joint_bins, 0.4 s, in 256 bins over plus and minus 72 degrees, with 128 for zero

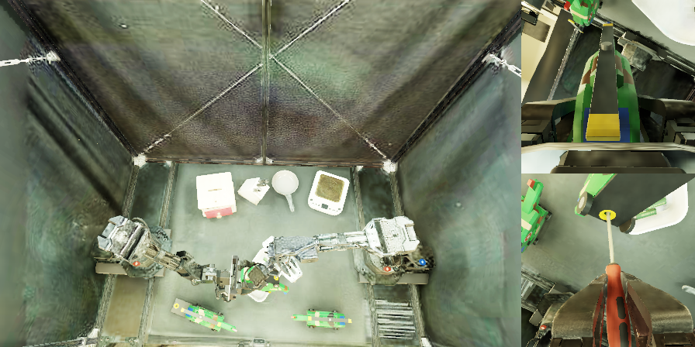R joints 7 11 -11 5 96 -31, -65 -79 232, -8 -14 -99, 78 61 -14, 13. L joints -21 11 49 -25 -57 166, -103 0 175, -2 -99 -10, 90 2 -43, 52. Camera -216 -3 1244, 43 1 -90, 3 -100 0

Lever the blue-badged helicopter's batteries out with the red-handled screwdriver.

135 120 139 115 114 110 0 128 128 128 128 128 128 44
